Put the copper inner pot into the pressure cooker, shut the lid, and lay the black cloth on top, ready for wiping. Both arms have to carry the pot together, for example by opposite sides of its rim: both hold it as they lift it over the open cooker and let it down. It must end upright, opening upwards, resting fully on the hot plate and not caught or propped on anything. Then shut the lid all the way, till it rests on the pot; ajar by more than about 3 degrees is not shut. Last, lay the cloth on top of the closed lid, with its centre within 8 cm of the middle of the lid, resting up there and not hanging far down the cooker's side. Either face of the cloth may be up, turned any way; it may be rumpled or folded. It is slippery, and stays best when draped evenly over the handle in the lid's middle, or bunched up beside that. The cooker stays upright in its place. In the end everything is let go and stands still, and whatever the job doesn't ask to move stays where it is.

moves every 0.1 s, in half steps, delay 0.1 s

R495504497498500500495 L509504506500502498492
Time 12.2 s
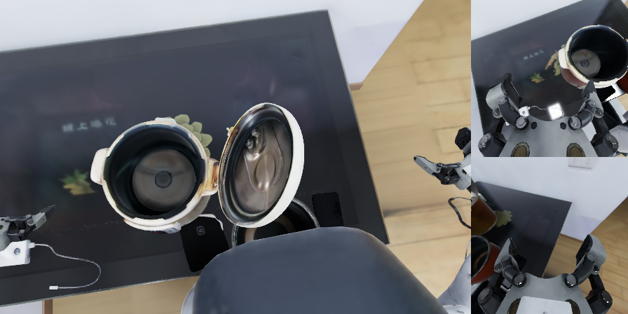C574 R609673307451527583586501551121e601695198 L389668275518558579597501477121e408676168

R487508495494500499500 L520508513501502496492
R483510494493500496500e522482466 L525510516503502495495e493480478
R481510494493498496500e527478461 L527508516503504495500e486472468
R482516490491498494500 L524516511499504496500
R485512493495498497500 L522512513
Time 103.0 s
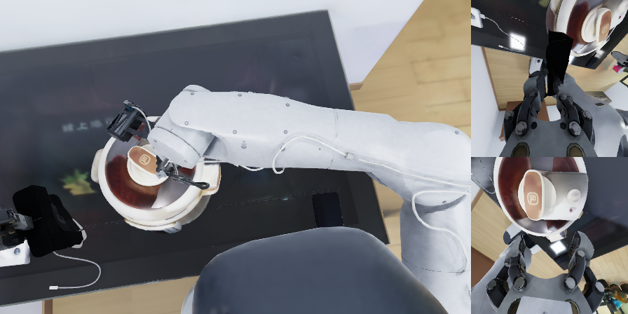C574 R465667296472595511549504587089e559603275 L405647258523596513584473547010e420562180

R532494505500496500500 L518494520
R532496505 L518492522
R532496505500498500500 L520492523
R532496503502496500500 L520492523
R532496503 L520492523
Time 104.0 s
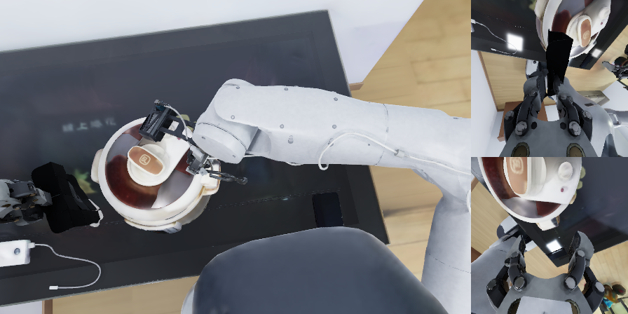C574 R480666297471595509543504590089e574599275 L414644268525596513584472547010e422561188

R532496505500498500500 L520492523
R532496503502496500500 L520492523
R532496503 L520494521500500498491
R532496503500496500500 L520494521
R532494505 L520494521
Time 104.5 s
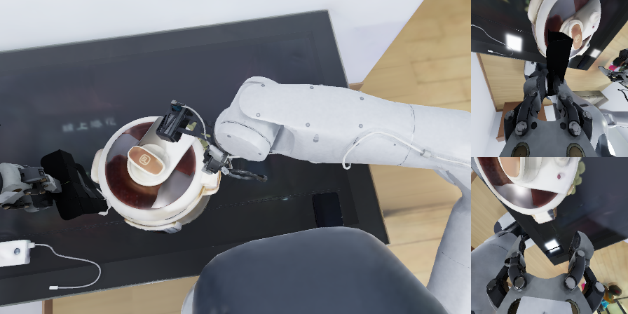C574 R487665297471595508540504592089e581599274 L419642273525596513583472547010e424560192

R532494505502498500500e529488490 L520494523
R532496505502496500500e529486488 L520494523
R532496503 L520494523
R532496505500498500500 L522494521
R532496503500496500500 L522494521502502498491
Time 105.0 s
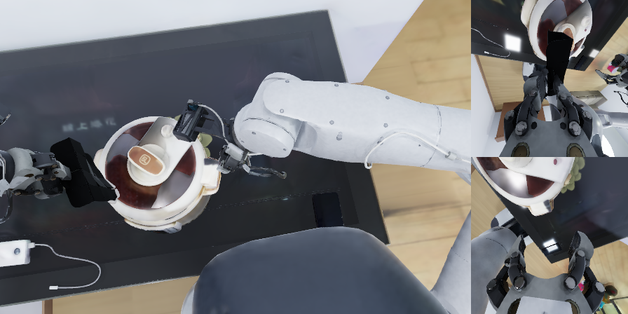C574 R494665297471595508537504593089e588597272 L423640278525596513583471547010e425559196

R532496503 L522494521
R532496503502496500500 L520494523
R532496505 L520494523
R532496505500498500500 L520496521
R532496503500496500500 L523498517
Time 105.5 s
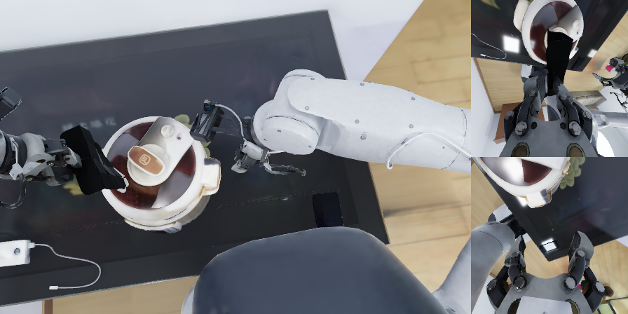C574 R502664298470595507533504594089e595598270 L428639284526595514583470546009e426559200

R532496503e526490483 L525498518
R532496503502498500500e525488481 L524498520
R532494503502496500500 L522498519e497504514
R532494503 L522500519e495504513
R532496505500498500500 L524498520
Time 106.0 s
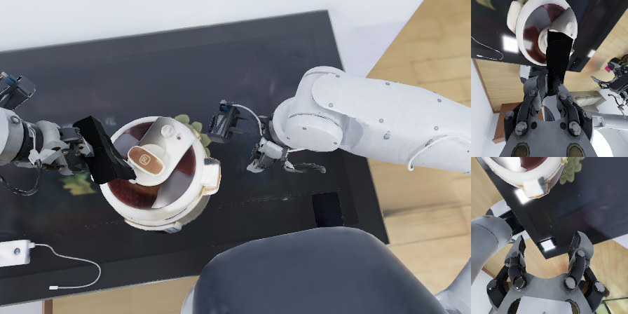C574 R509664298470595506530504595089e601597267 L433638288526596514583471547009e428559203

R532496505500496500500 L524498520
R528496504 L525500518500500498491
R526496504 L527504518
R526496502502498500500e518490483 L527506516
R526496502502496500500e516488481 L527504516
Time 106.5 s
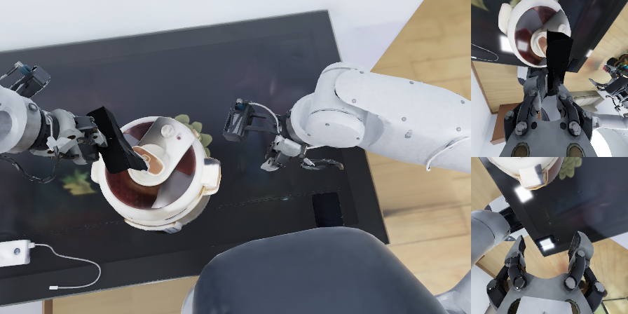C574 R516663299470595504527504596089e607598265 L439638293527595514583469547009e429559207

R524496501 L527504516
R524496503500498500500 L529504519
R524496503 L529504517
R518496504 L520504511
R508498502 L518504510e496504509
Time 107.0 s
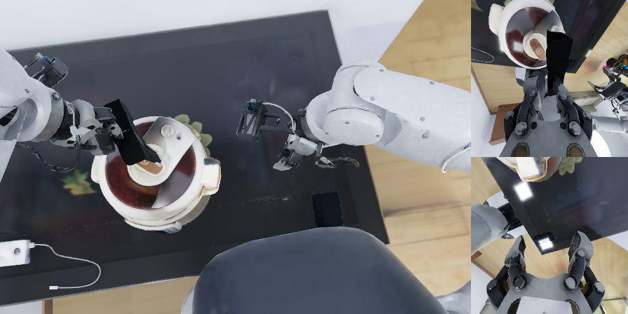C574 R522663299470595504525504597089e611597262 L445639296527595514583469547009e431559211

L524506513e497504512
Re497488493 L530508515
Re497486493 L530508515
L528508514
L528508514
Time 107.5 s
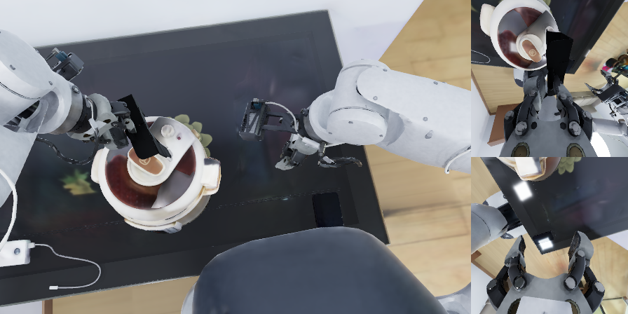C574 R522663299470595504525504597089e611596261 L450640300527595514583469547009e432560214

L528508514
L524516511
L521524509
L519528506
L520528504
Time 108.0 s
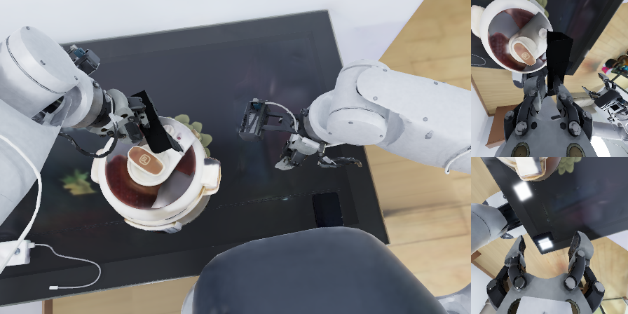C574 R522662299470595504525504597089e611596261 L455643303527595515583469547009e434561218

L518528504e493508515
L516524503e491508512
Re495488495 L508526500
Re495488495 L499528496
L495532493
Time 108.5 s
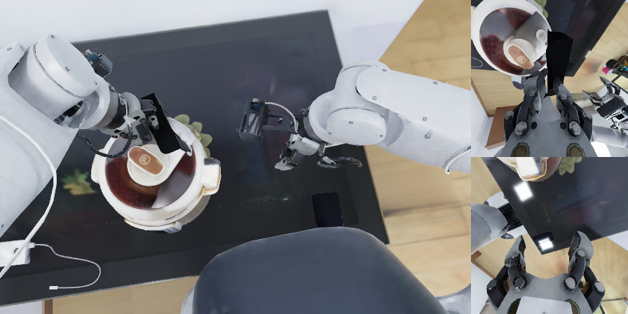C574 R522662299470595504525504597089e611595260 L458649304527595515583469546009e433562221

L495532493
L495532493
L492530492
L488528491500500498491
L486528489e474510498
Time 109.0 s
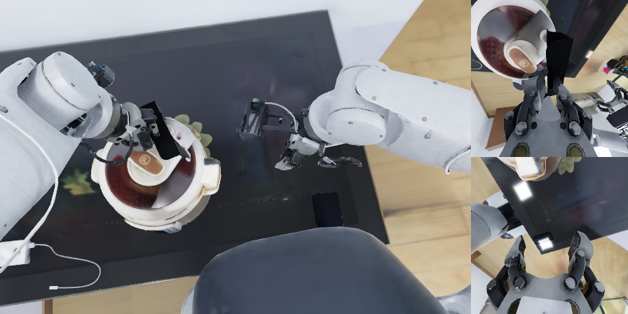C574 R522662299470595504525504597089e610594260 L456656303527595515583469546009e431564222

L486528489e472510498
L492524490
L490522490501502496491
L487522487
L481524486501498496491
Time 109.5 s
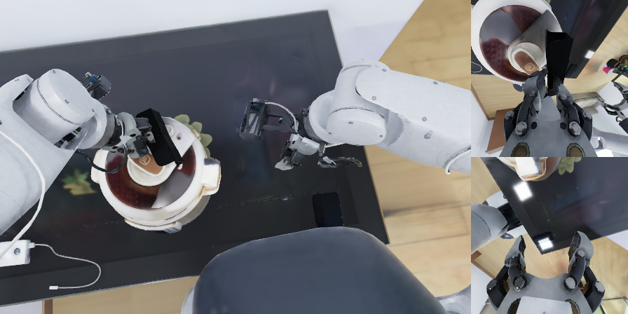C574 R522662299470595504525504597089e610594260 L452662301528595516583467546009e425566221

L483522486
L484518488501500496491
L484516488
L480516487501500496491
L479516485
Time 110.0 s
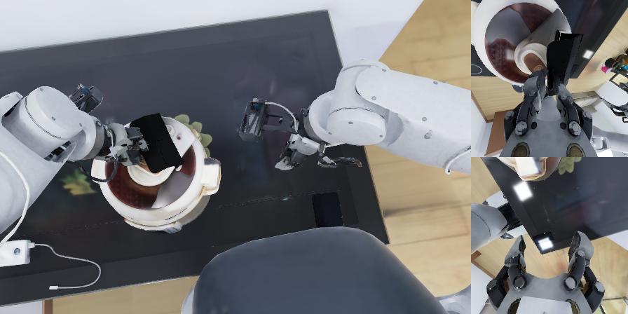C574 R522662299470595504525504597089e610594260 L448666299531594517582465545009e421567219

L477516485501500496491
L482514488
Re497490495 L482514488501500496491
Re497490495 L482514488503500495491e472512488
L479516485
